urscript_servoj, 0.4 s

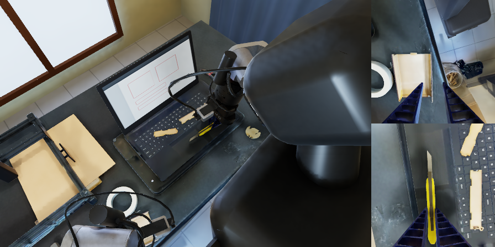R joints -32 -64 37 -124 -68 75 -113, 296 -175 75, 7 33 -94, 98 -21 0, 14. L joints -2 73 -16 -139 68 83 150, 188 264 83, -7 -16 -99, -93 37 0, 37. Camera 71 207 845, 34 -37 -87, -73 -68 0
servoj([-0.5524, -1.1124, 0.6478, -2.1558, -1.1803, 1.3159, -1.9651]) # right
rq_move(220) # right
servoj([-0.0311, 1.2788, -0.2713, -2.4335, 1.1792, 1.4561, 2.6152]) # left
rq_move(164) # left

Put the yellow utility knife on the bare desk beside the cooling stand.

servoj([-0.4460, -1.1792, 0.7248, -2.4018, -1.1167, 1.2989, -2.0985]) # right
rq_move(255) # right
rq_move(165) # left
